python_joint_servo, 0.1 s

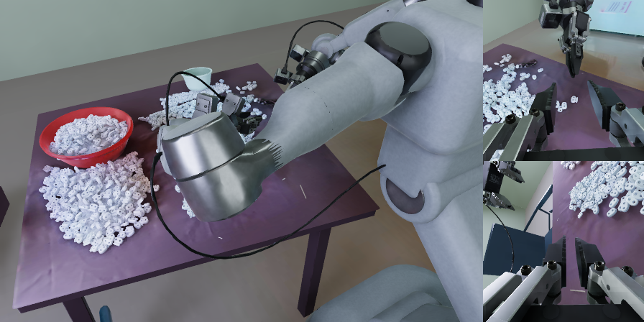R joints 25 68 -94 74 114 -28 -50, 399 147 153, -38 83 -41, 57 -13 -81, 13. L joints 133 -13 -70 -109 -60 -17 45, 361 240 204, 45 -83 -34, -88 -47 0, 32. Camera -405 691 784, 68 -37 -64, -47 -88 0
right.servo_j([0.432, 1.185, -1.642, 1.284, 1.981, -0.482, -0.869])
right.gripper.move(0.013)
left.servo_j([2.329, -0.219, -1.222, -1.904, -1.039, -0.298, 0.785])
left.gripper.move(0.032)

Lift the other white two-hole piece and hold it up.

right.servo_j([0.523, 1.223, -1.685, 1.280, 1.805, -0.449, -0.873])
right.gripper.move(0.020)
left.gripper.move(0.033)
